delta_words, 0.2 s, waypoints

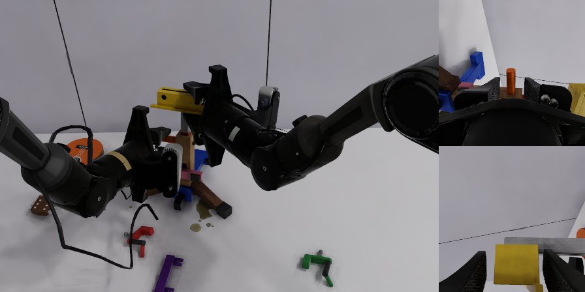R -45 414 637, -57 10 82, -5 99 -16, 46. L -98 498 636, 40 28 87, 7 -96 27, 31. Camera 618, 0 62 78, 100 0 0

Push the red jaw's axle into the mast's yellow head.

R right 19 up 1 near 29 ccw 1 tipright 1 open 1 L left 34 up 18 near 7 tipaway 1 ccw 3 tipright 1 open 1
